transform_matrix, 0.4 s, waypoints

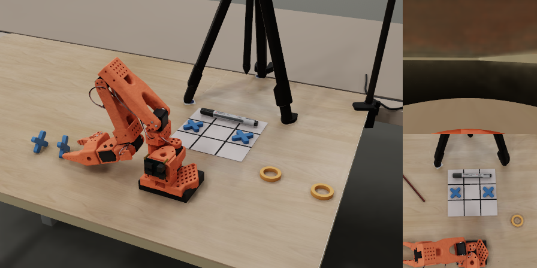R -22 230 18, -12 94 -31, -99 -13 -1, 48. Camera -677 -368 565, 78 36 -51, 42 -91 0
matrix: 0.048 -0.991 -0.125 -0.022 -0.307 -0.134 0.942 0.230 -0.950 -0.007 -0.311 0.018; gripper: 0.048

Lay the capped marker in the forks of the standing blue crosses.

matrix: 0.196 -0.962 0.187 0.065 -0.560 0.047 0.827 0.221 -0.805 -0.267 -0.530 0.045
